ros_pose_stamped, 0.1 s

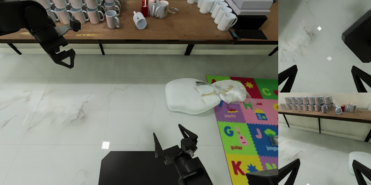R 319 -80 134, 92 31 -24, 31 -95 -2, 99. L 559 305 262, 6 4 -100, -73 -69 -7, 100. Base. Camera 217 26 593, 50 0 -87, 0 -100 0
right_pose: {position: {x: 0.3186, y: -0.0797, z: 0.1337}, orientation: {x: -0.779, y: -0.120, z: -0.607, w: 0.105}}
right_gripper: {position: 0.0989}
left_pose: {position: {x: 0.5587, y: 0.3048, z: 0.2619}, orientation: {x: -0.918, y: 0.396, z: -0.017, w: 0.031}}
left_gripper: {position: 0.0995}
base: {forward: 0.0000, left: 0.0000, turn_left: 0.000}

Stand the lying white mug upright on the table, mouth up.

right_pose: {position: {x: 0.3186, y: -0.0796, z: 0.1336}, orientation: {x: -0.779, y: -0.120, z: -0.607, w: 0.105}}
left_pose: {position: {x: 0.5588, y: 0.3047, z: 0.2617}, orientation: {x: -0.918, y: 0.396, z: -0.017, w: 0.031}}
left_gripper: {position: 0.0993}
base: {forward: 0.0046, left: 0.0001, turn_left: 0.000}
